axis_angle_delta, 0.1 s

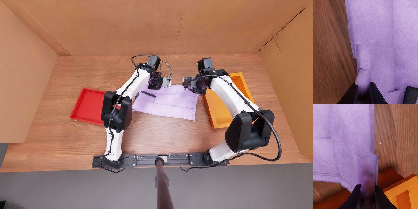R 405 -216 123, 30 -4 -95, 93 -20 31, 11. L 449 5 80, 17 -36 -92, -94 22 -26, 11. Camera 63 32 796, 33 -1 -94, -2 -100 0

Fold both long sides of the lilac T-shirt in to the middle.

right position: -4.2 0.8 -0.2; rotation: -0.39 -0.91 -0.13 6.5; gripper: 0.0
left position: -3.4 0.5 3.9; rotation: -0.36 -0.93 0.04 9.0; gripper: 0.0
